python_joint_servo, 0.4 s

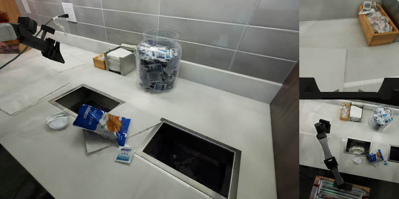R joints 35 139 134 -39 30 26, 534 295 68, 80 -4 -60, -6 -100 -1, 37. Camera 165 -571 410, 66 44 -60, 57 -82 3
arm.servo_j([0.617, 2.423, 2.342, -0.688, 0.521, 0.453])
arm.gripper.move(0.037)

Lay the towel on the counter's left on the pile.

arm.servo_j([0.640, 2.659, 2.668, -0.788, 0.591, 0.483])
arm.gripper.move(0.038)
